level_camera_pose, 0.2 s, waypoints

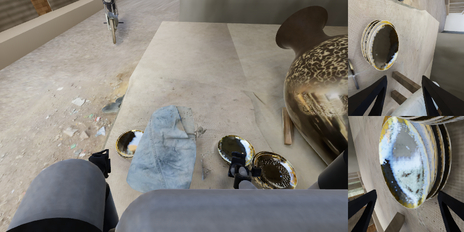R 344 805 425, 27 58 77, -11 81 -58, 89. L -309 647 367, 0 44 90, 1 -90 44, 49. Base. Camera 901, 0 72 69, 100 0 0
R586701356527558577489581442089 L423662342500544590501410544049 B500500500

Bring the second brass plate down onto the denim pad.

R586687354526560576489580441090 L423662342501544590501410544051
